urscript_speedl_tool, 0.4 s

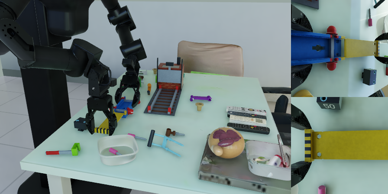R -175 530 947, -1 100 -2, 97 1 -25, 68. L -100 537 1241, -18 71 -68, -97 0 25, 68. Camera 556, 0 37 93, 100 0 0

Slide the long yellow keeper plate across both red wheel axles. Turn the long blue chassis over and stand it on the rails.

speedl(in_tool([0.025, 0.001, 0.000, 0.00, 0.00, 0.00]), a=5) # right
rq_move(189) # right
speedl(in_tool([0.000, 0.000, 0.000, 0.00, 0.00, 0.00]), a=5) # left
rq_move(189) # left
